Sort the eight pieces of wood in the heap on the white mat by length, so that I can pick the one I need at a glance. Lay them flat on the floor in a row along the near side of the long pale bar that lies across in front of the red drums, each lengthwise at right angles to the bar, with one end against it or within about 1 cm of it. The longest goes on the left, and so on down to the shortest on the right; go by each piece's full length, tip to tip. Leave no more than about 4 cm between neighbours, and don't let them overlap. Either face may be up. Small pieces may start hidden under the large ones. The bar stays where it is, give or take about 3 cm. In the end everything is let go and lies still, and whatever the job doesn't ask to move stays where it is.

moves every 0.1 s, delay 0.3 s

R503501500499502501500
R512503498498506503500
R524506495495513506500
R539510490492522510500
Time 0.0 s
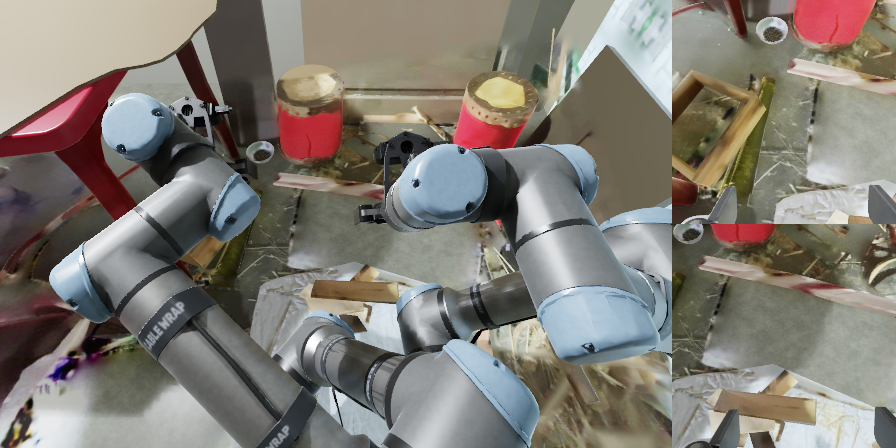C557 R522638344499588548600498506088 L441640369501588547600496505087

R553513483490530514500
R564516475487539518500
R570517465486545522500
R571517456486551526500
R568516446486555529500
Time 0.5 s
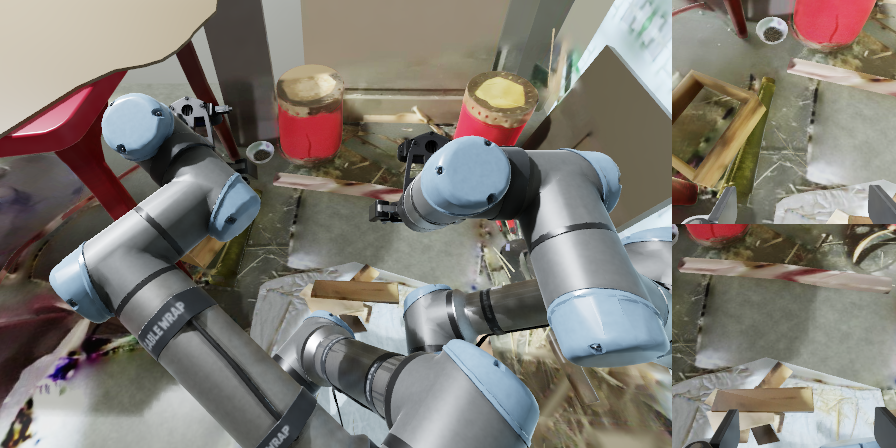C557 R533641342500591541599506486088 L441640369501588547600496505087

R562515438487558531500
R553513433488559533500
R542510430490558534500
R530506430493556534500
R519503433495553532500
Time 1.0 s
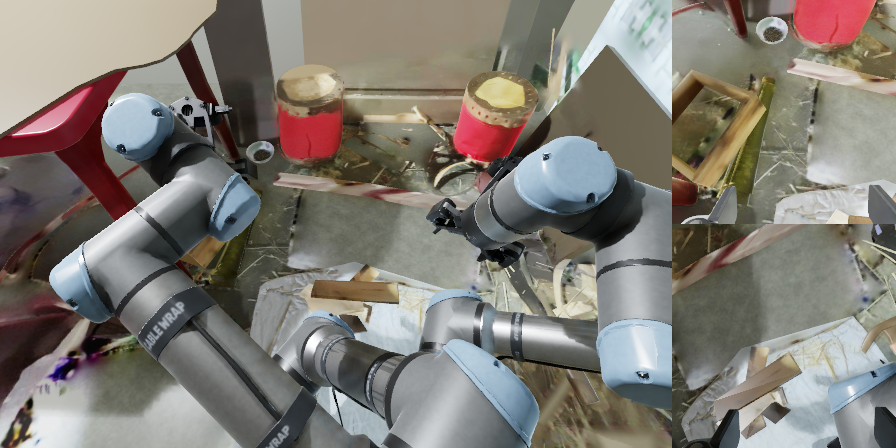C557 R554646328493596528572524435088 L441640369501588547600496505087

R509500439497549530500
R502499446499544527500
R498497455500538524500
R495497465501530519500
R495497475501522514500
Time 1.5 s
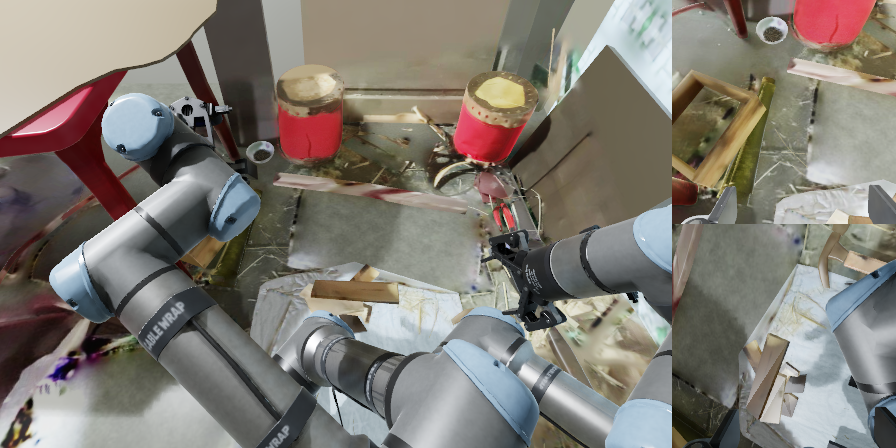C557 R563647309476593528516533407088 L441640369501588547600496505087

R496498484501514509500
R498499491501508505500
R499500496500504503500
R499500498
hold
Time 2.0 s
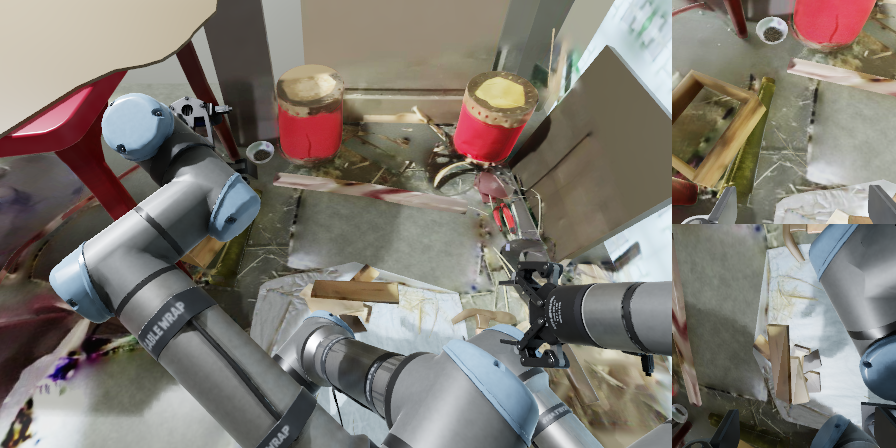C557 R562646300470588536486533407088 L441640369501588547600496505087

hold
hold
hold
hold
L502503501499502500500
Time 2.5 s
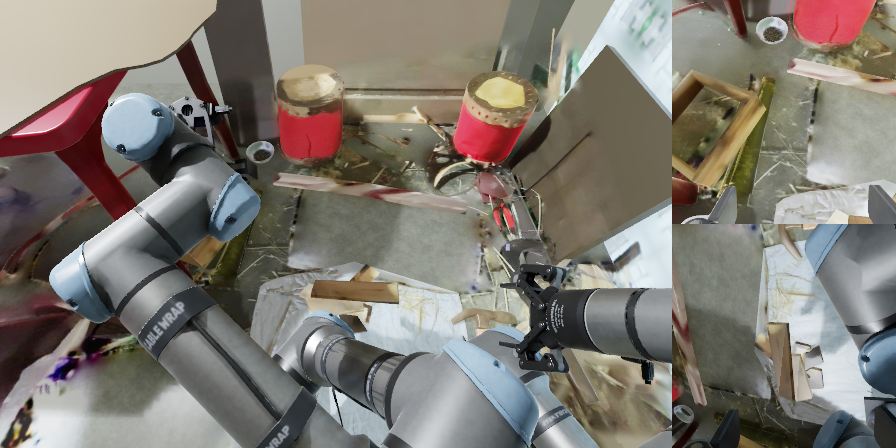C557 R562646299469588536484532407088 L441640369501588547600496505087

L507512505498506501500
L515526510495513502500
L526543515492522503500
L539561520489531505500
L554579521486539507500
L570594519484547509500
L584607512482553510500
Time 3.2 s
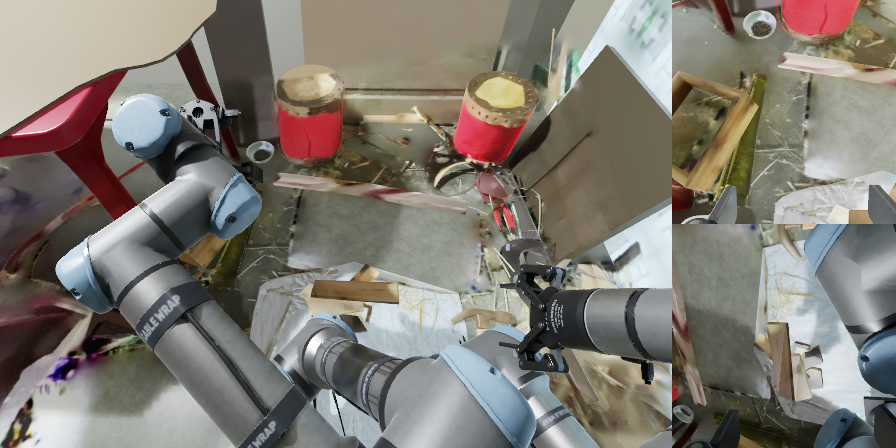C557 R562646299469588536484532407088 L446647372505590542600498493087

L569586506486543508500
L577592497485546509500
L584597485485550510500
L567577485488540509500
L575585474487545510500
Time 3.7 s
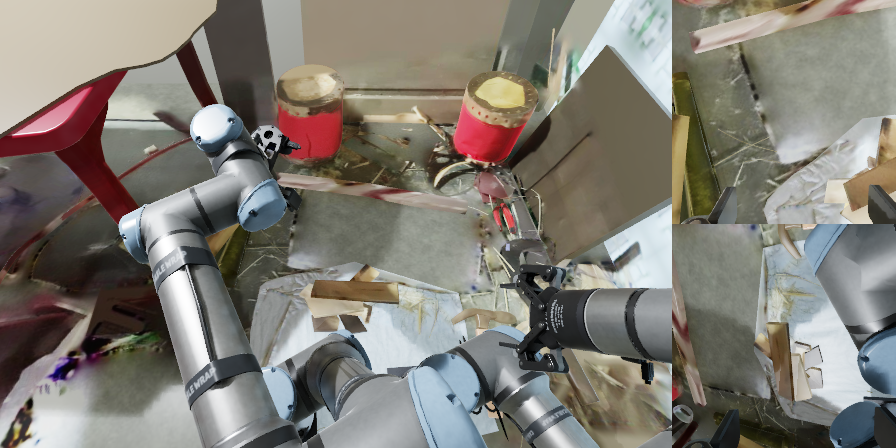C557 R562646299469588536484532407088 L468677377513597520583500444087

L578590463487549511500
L581596451486553512500
L564576457489543510500
L559574450489543510500
L552568447490540510500
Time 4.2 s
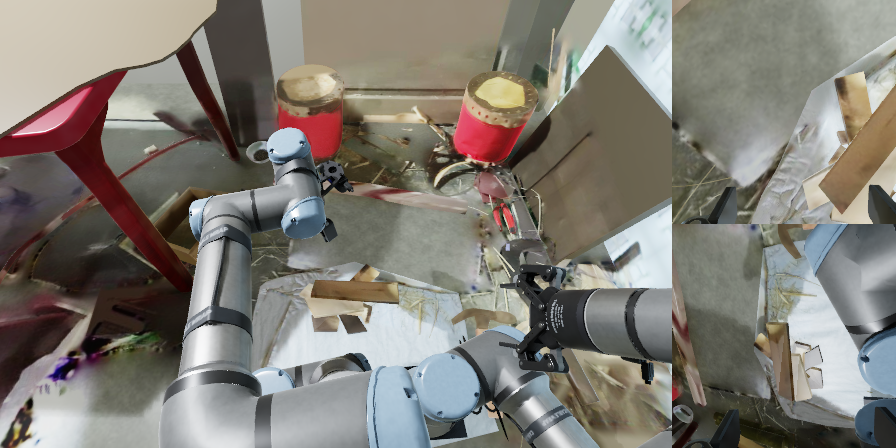C557 R562646299469588536484532407088 L489700371509600502551497414087

L546565445491539510500
L538557449492535509500
L528543459494527507500
L517529472496518504500
L510517483498511502500
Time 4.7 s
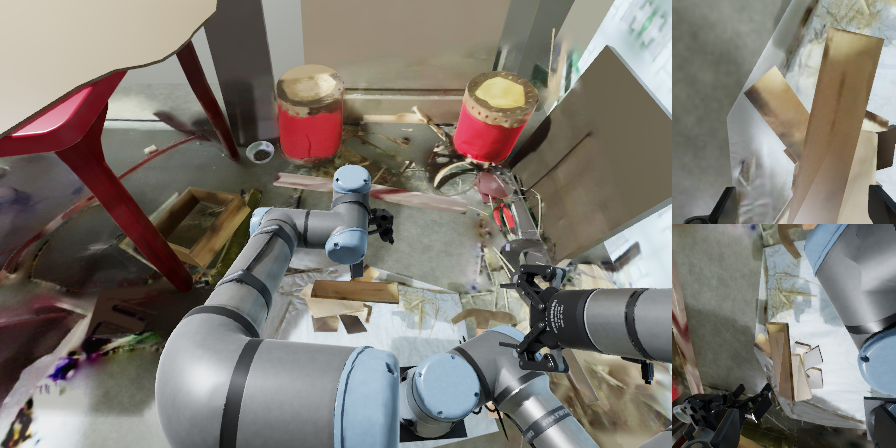C557 R562646299469588536484532407088 L507722357497599489511490401087

L505509491499506501500
L502504496
L501502498
hold
hold
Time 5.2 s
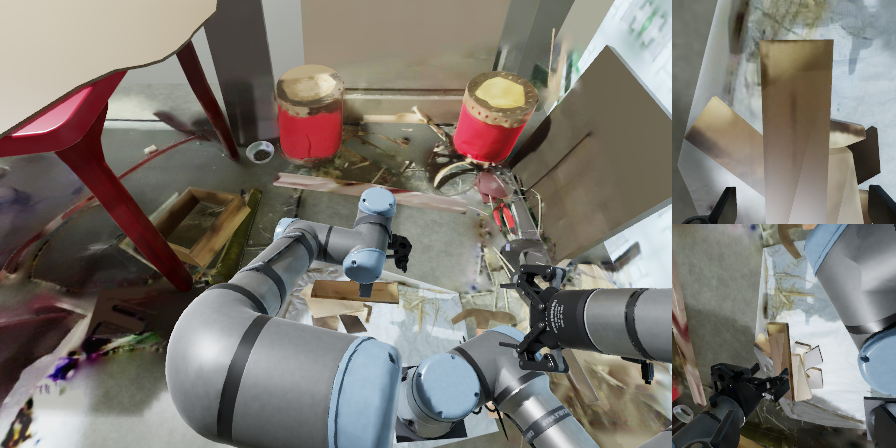C557 R562646299469588536484532407088 L512729350492599487496486401087

hold
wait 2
L499506500500500500483
L499512500500500500483
L498517500500500500483
L498521500
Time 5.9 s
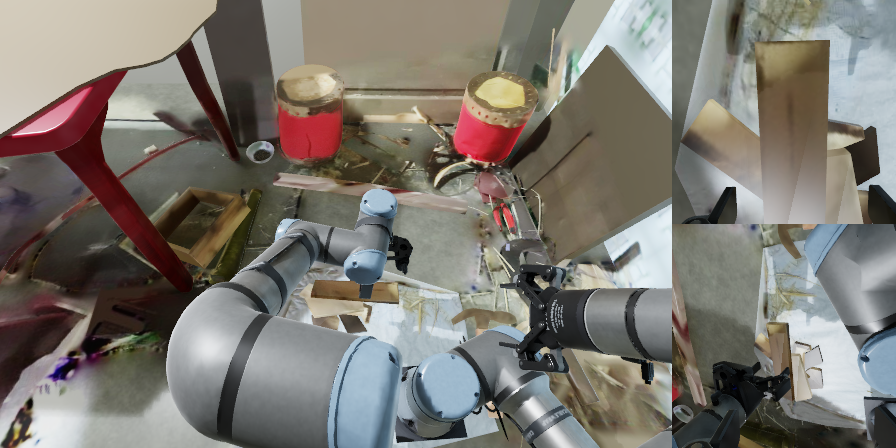C557 R562646299469588536484532407088 L512729350492599487495486401087

L498518500500500500495
L498517499
L498516499
L498516499
L498516499
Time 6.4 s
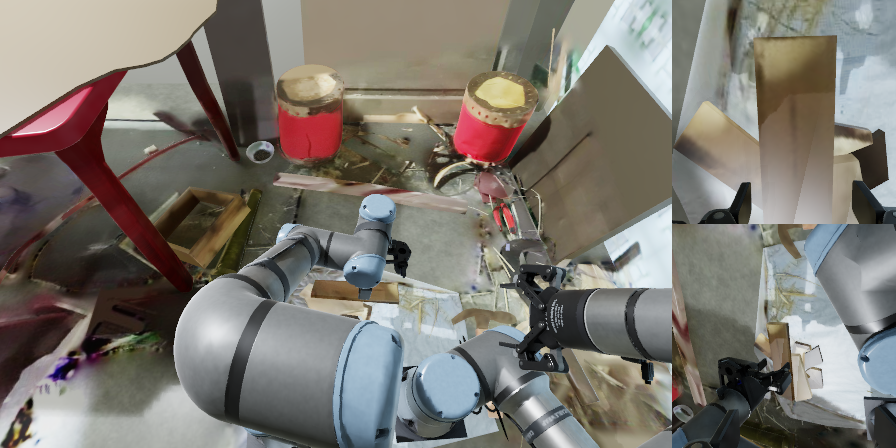C557 R562646299469588536484532407088 L511735350491599487495486401070

L498513499
L498510499
L498507499
L499504500
L499502500500499500460
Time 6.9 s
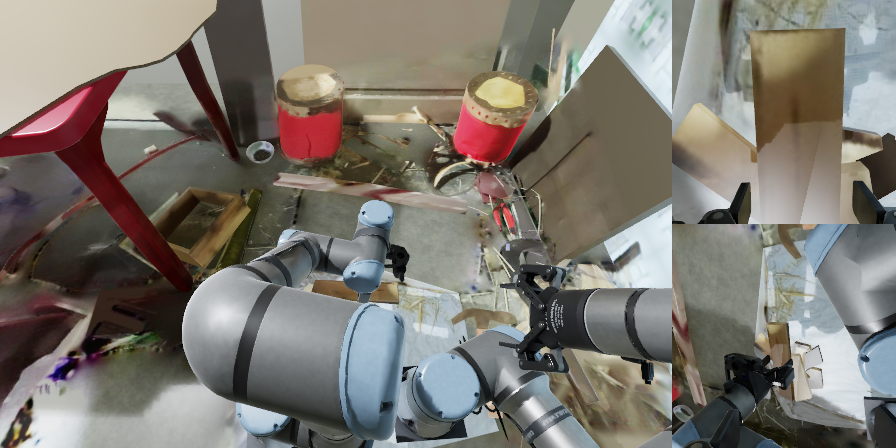C557 R562646299469588536484532407088 L511739349491599487495486401071

L499501500500499500460
L499501500500499500460
hold
L500500500500500500460
L500500500500500500460
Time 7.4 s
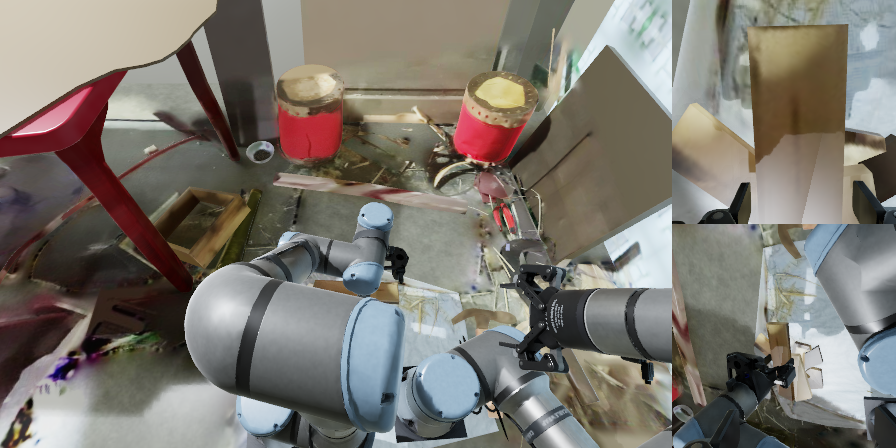C557 R562646299469588536484532407088 L511740349491599487495486401058

L500481500500500500460
L500461500500500500460
L490445514
L480435529
L481448528
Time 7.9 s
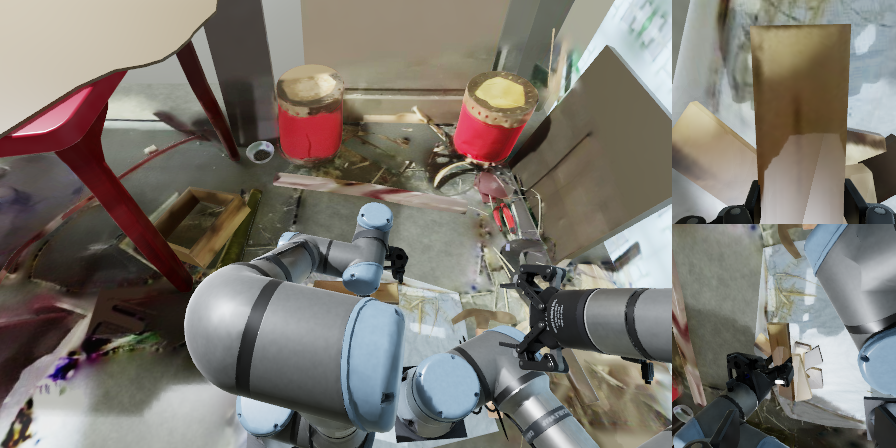C557 R562646299469588536484532407088 L510737349491599486496486401056

L484463523
L490478514
L495488508
L498493504
L499496502
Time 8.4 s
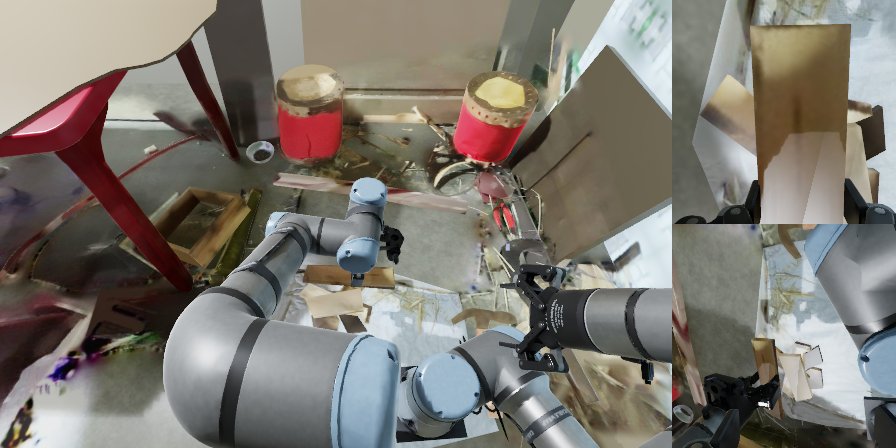C557 R562646299469588536484532407088 L506724355492599486496486401056

L500497501
hold
hold
hold
hold
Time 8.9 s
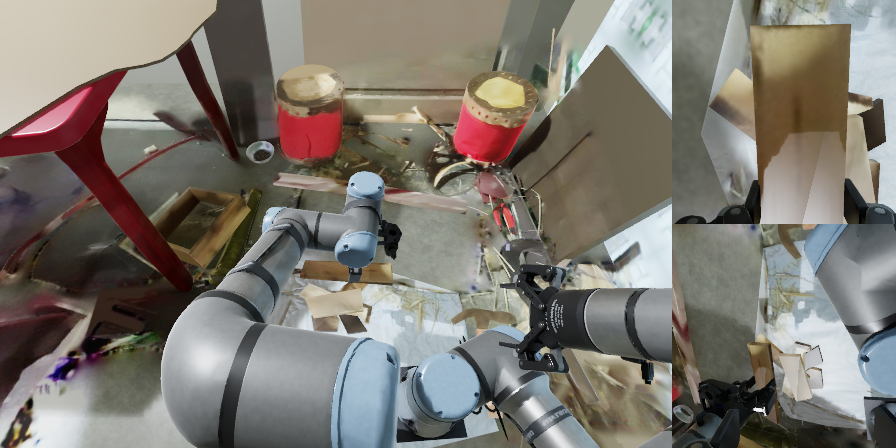C557 R562646299469588536484532407088 L505722356491599487495486401056

hold
L499501504500498500490
L497502516501493500490
L491504534503484501490
L484507556504473501490
L474512577505463501490
L463517596506453500490
L450522609507446500490
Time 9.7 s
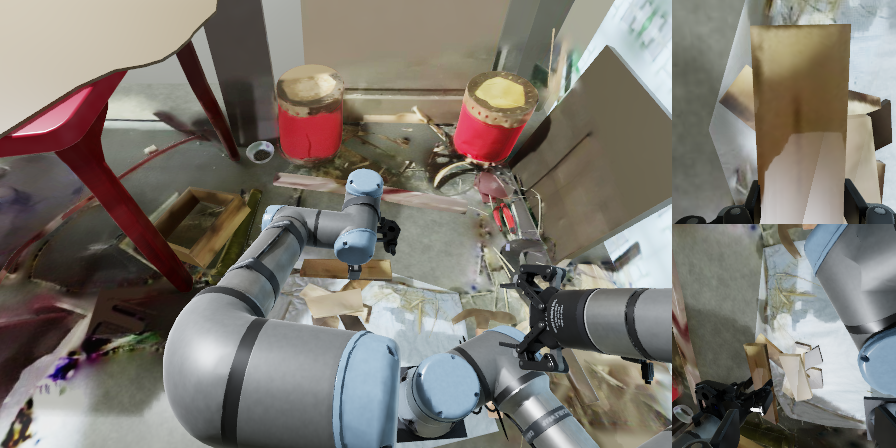C557 R562646299469588536484532407088 L504722361492599488503488401056

L437528617508441500490
L448524592506453500490
L439528591506452500490
L431532589506451500490
L421537591506448500490
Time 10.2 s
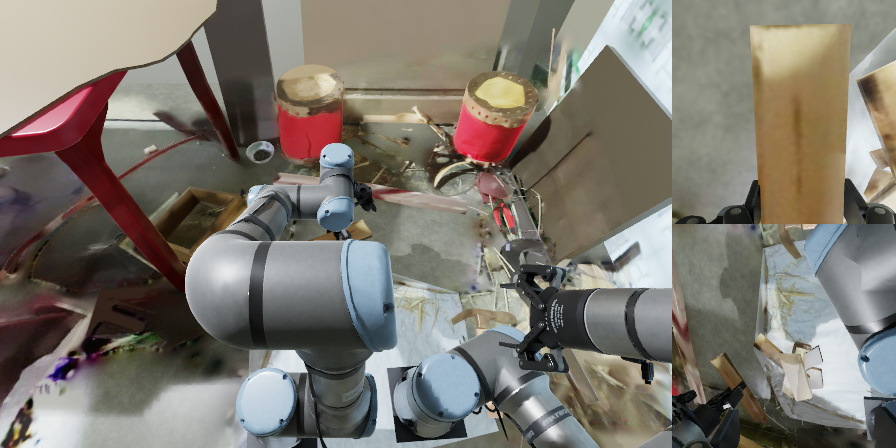C557 R562646299469588536484532407088 L490728390497600492552495415056

L435531570505459500490
L433532565505460499490
L435532556504463499490
L439530549504467499490
L449525539503473499490
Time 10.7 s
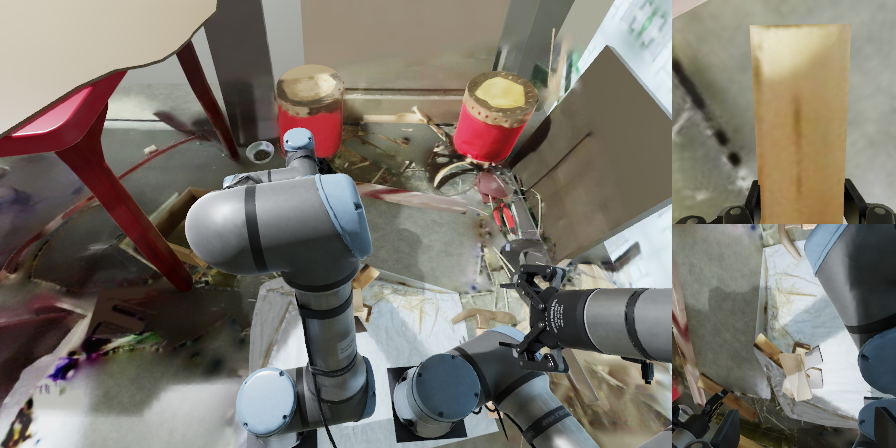C557 R562646299469588536484532407088 L469737414499600497585499448056

L465518526502482499490
L479511515501489500490
L489507508500494500490
L494504504500497500490
L497503502
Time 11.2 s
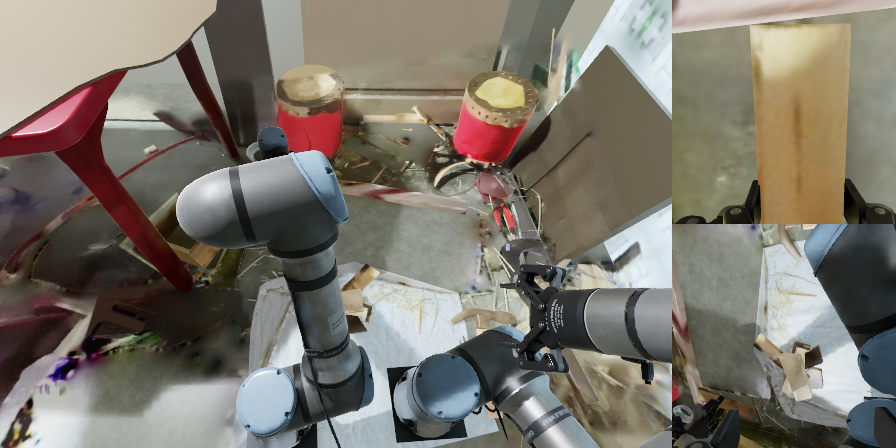C557 R562646299469588536484532407088 L454744426500600500596500474056

L497502500
L498501500
hold
hold
hold
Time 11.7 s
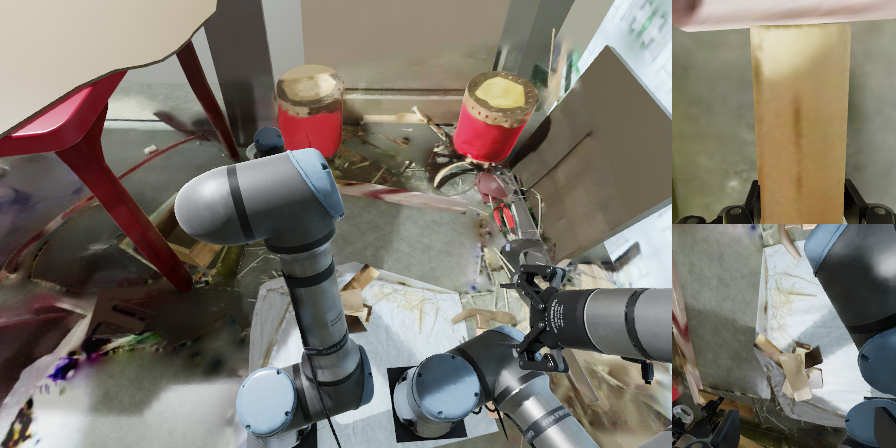C557 R562646299469588536484532407088 L452744427500600500597500476056

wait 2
L501506501
L502511503
L502514503
L502516503
L502515503
L502513502
L501511501
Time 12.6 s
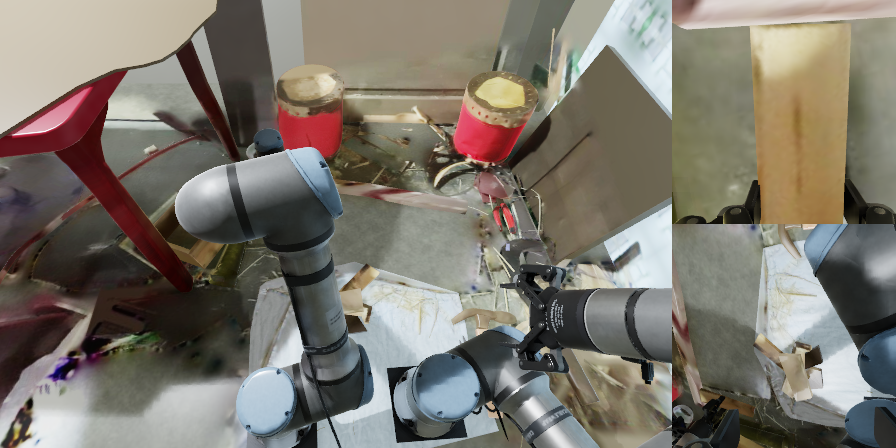C557 R562646299469588536484532407088 L452747427500600500597500476056

L501508501500500500514
L501505500500500500509
L501503500500500500509
L501502499500500500509
L501489499500500500508
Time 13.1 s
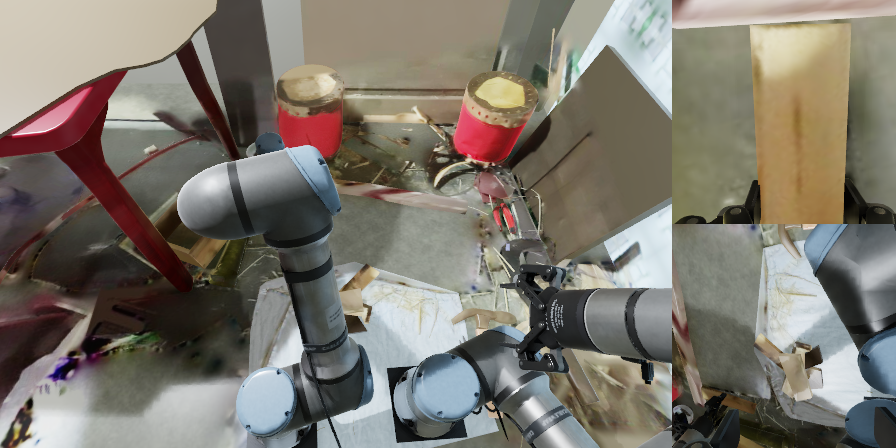C557 R562646299469588536484532407088 L452750428500600500597500476056

L501477499
L501460499500500500514
L501446500500500500514
L501454501500500500514
L501466501500500500514
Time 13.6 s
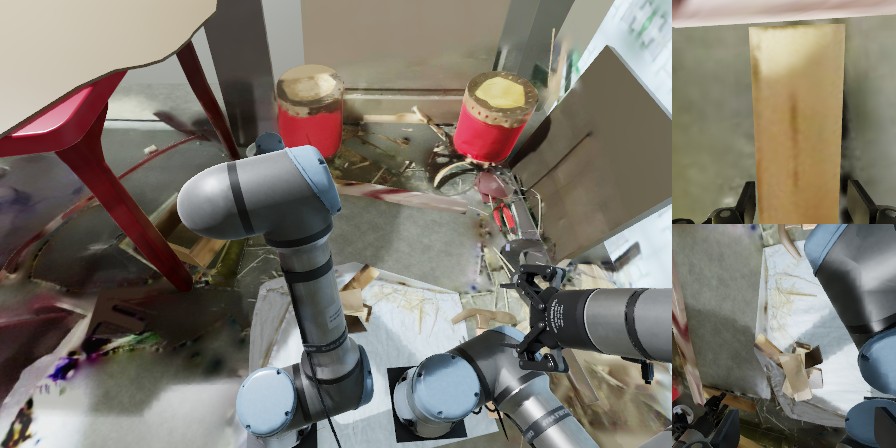C557 R562646299469588536484532407088 L452748427500600500597500476065

L501479500500500500505
L501488500
L501493500
L500496501
L500498501
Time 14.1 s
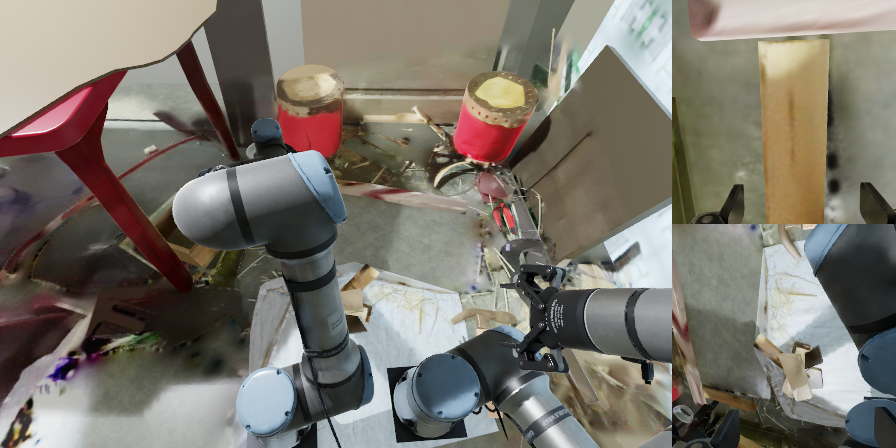C557 R562646299469588536484532407088 L453737427500600500597500476079

hold
hold
hold
hold
hold
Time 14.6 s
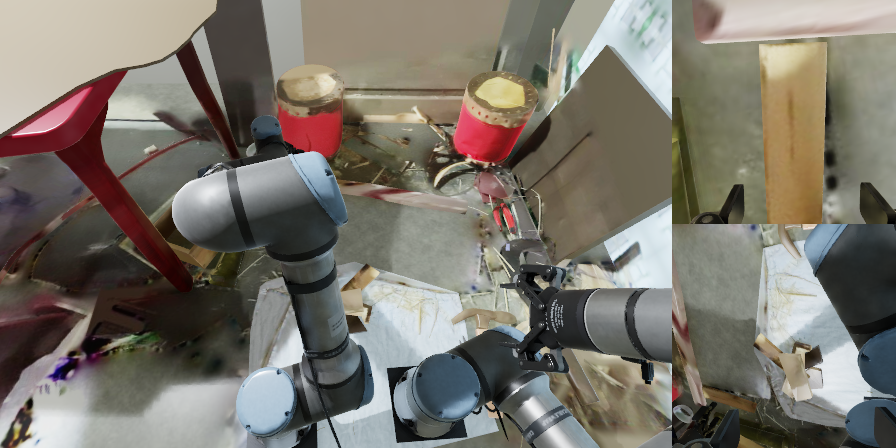C557 R562646299469588536484532407088 L453736428500600500597500476079

hold
hold
L500502499
L500502499
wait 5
L504497495500502500500
L515492481499508500500
L531486460498518500500
L549478433498529500500
L564474406497540501500
L572474380496549500500
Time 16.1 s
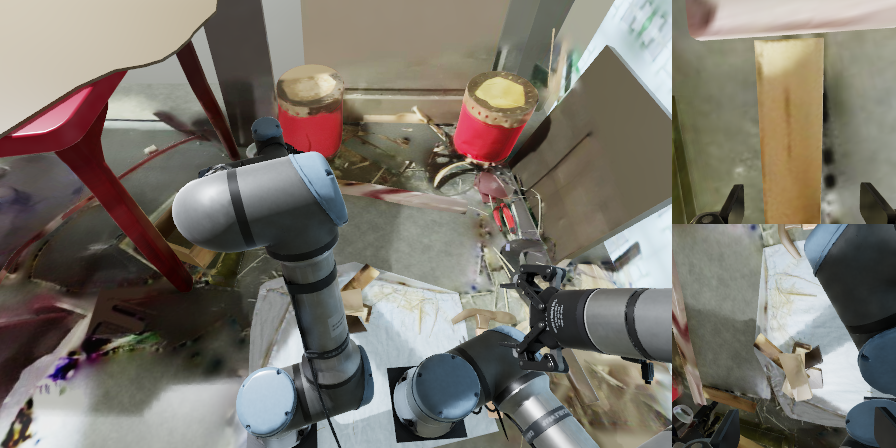C557 R562646299469588536484532407088 L455736425500600499596500473079

L558480400496540500500
L557485386496544500500
L553491375495547500500
L541495399496538500500
L539500388496542500500
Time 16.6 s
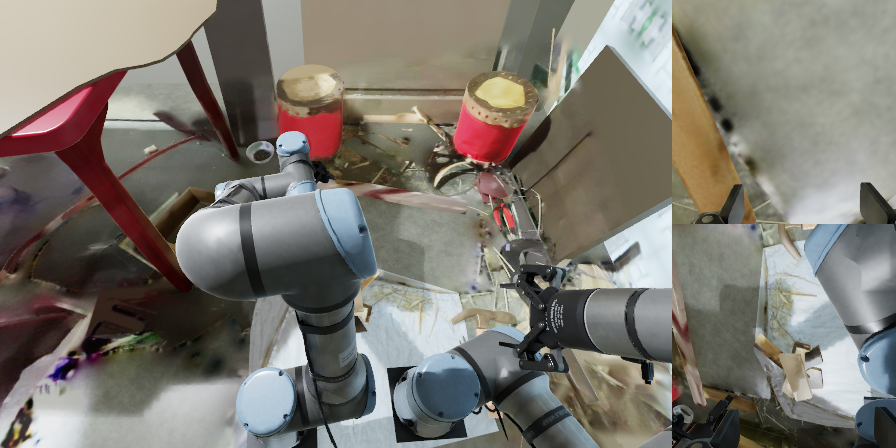C557 R562646299469588536484532407088 L476729394499600495574497433079

L533506385495542500500
L529510382495543499500
L523512391495540499500
L516512414496531499500
L509509442498521499500
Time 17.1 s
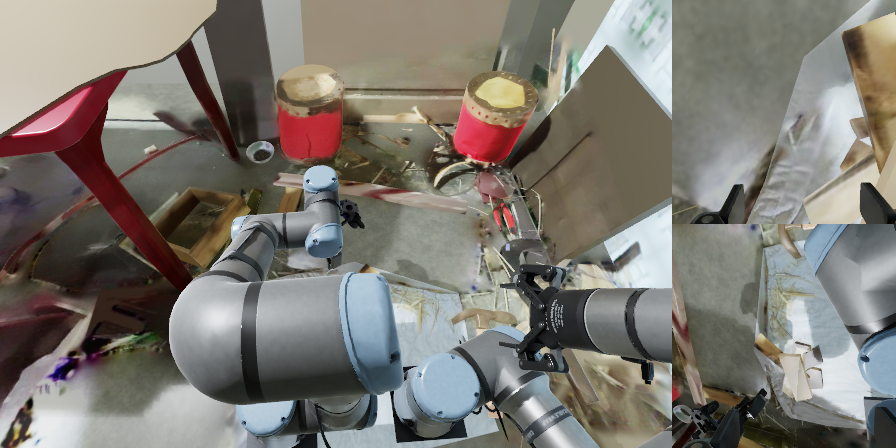C557 R562646299469588536484532407088 L488729363496600491542494410079

L505505466499512500500
L502503483500507500500
L501501492500503500500
L501500497
hold
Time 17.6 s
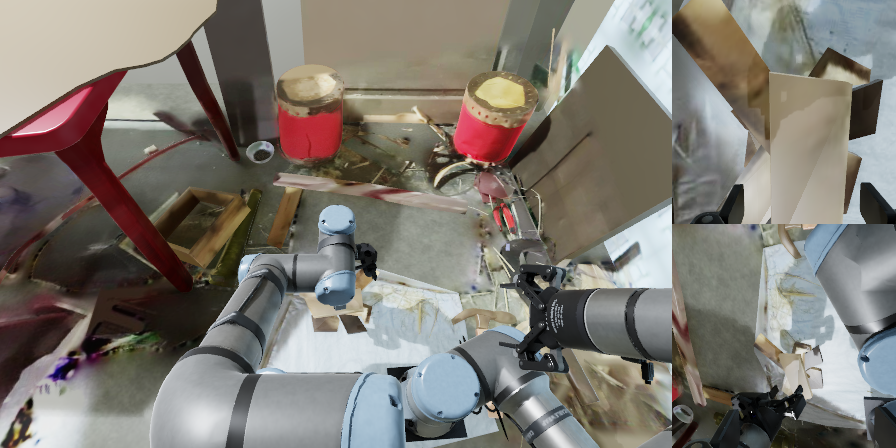C557 R562646299469588536484532407088 L493732343495599490518491402079

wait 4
L499506500
L499512499
L498518499
L498522498
L498521498
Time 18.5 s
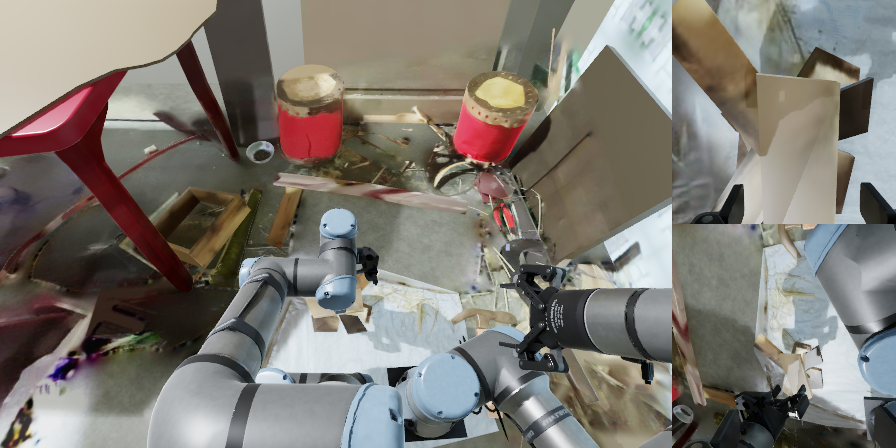C557 R562646299469588536484532407088 L493732342495599490516491402079

L498520498
L498519498
L499518498
L499515498
L499512499
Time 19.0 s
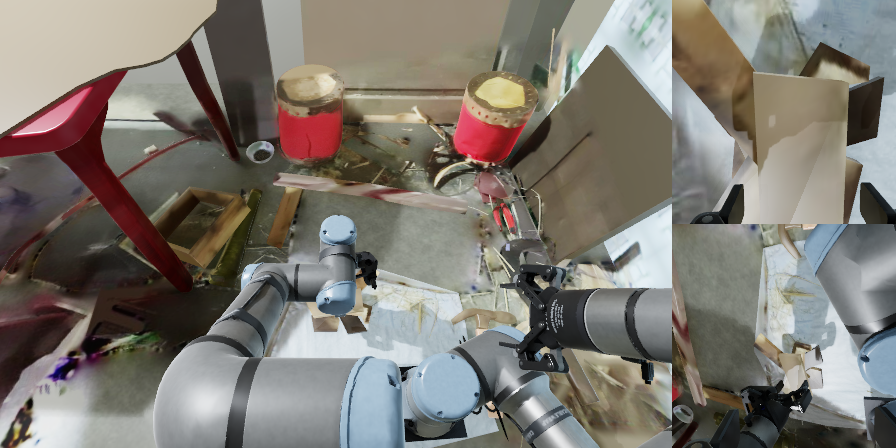C557 R562646299469588536484532407088 L493739342495599490516491402079

L499508499
L499505499
L499503500500500500460
L499502500500500500460
L499502500500500500460
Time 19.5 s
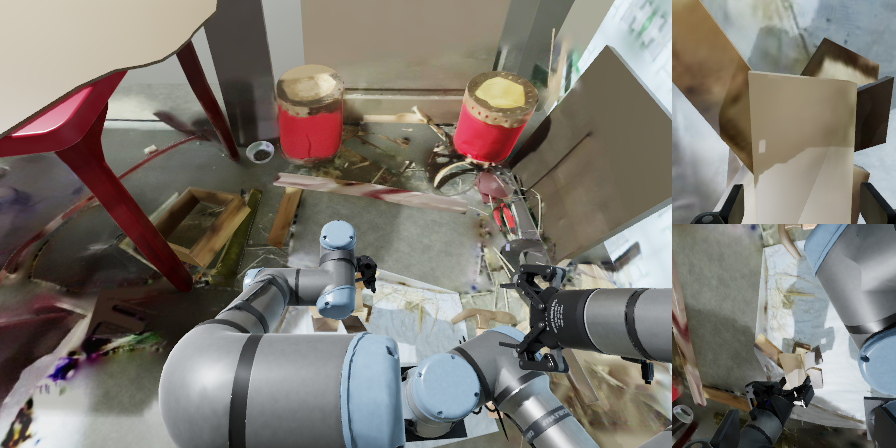C557 R562646299469588536484532407088 L493742341495599490516491402079

hold
L500501500500500500460
L500500500500500500460
L500488500500500500460
L500475499500500500460
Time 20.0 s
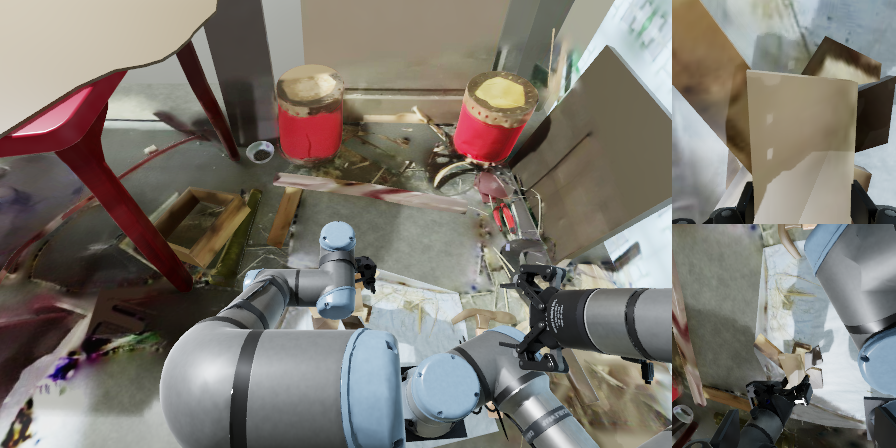C557 R562646299469588536484532407088 L492742341495599490516491402064

L505459516
L510446534
L510455533
L509466526
L506479516
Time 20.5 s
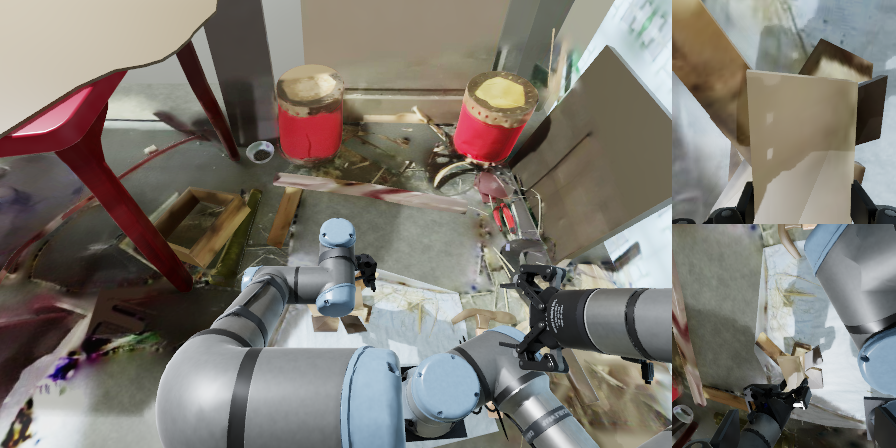C557 R562646299469588536484532407088 L493736343495599490516491402064

L504489508
L502494504
L502496502
L501498501
hold
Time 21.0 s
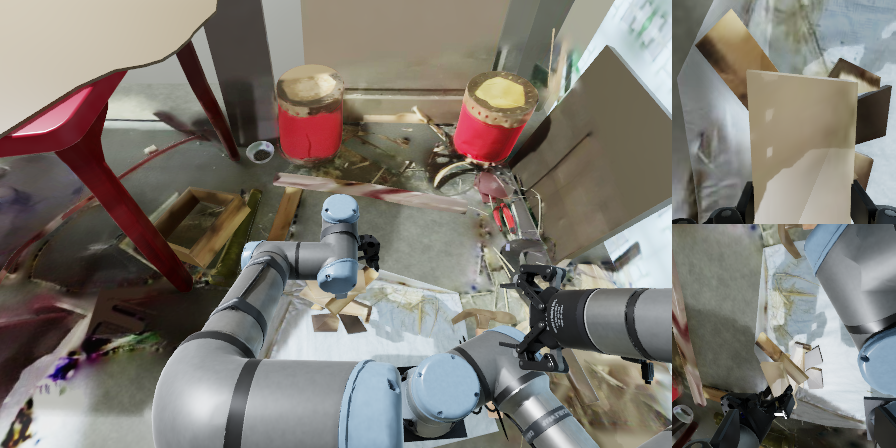C557 R562646299469588536484532407088 L494728349495599490516491402064

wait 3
L500501502
L502500508500496500490
L504499518501491500490
L507499532502485500490
L510499545503479501490
L514500557504473501490
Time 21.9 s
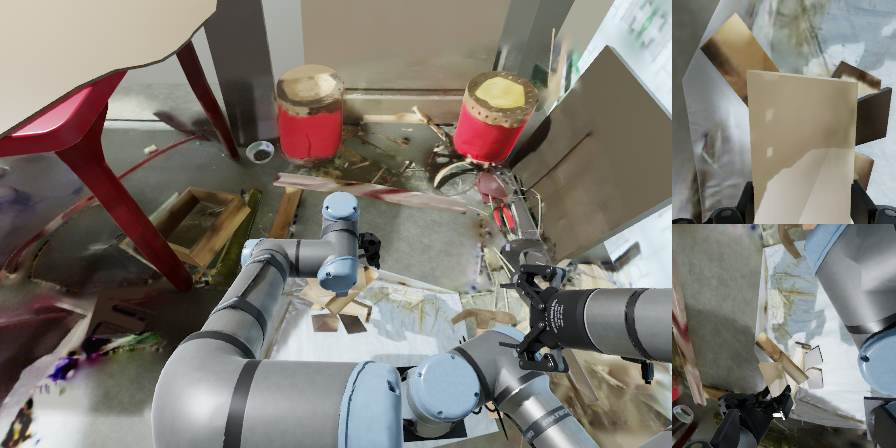C557 R562646299469588536484532407088 L495727351495599490518491402064

L517503567504468501490
L520506576504464501490
L523511582504461501490
L525515587505459501490
L527520588505457501490
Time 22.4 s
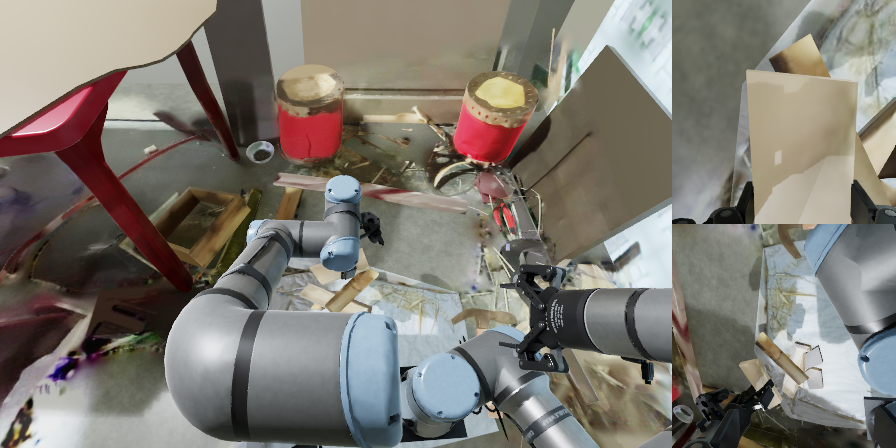C557 R562646299469588536484532407088 L498727366496600492543495410064

L528525588505457500490
L528529585504458500490
L528533580504459499490
L526534574503462499490
L524534565503465499490
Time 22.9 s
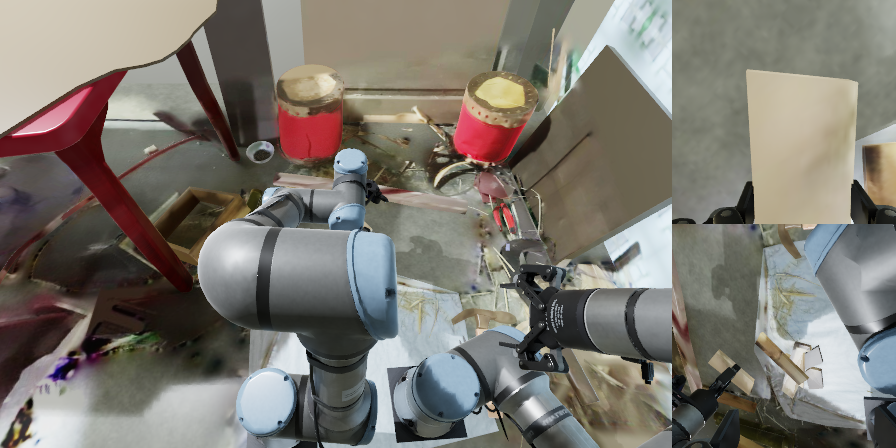C557 R562646299469588536484532407088 L505732392498600496577499436064

L521532556503470499490
L518527544502476499490
L513521532501482499490
L509514520501489500490
L505509512500493500490
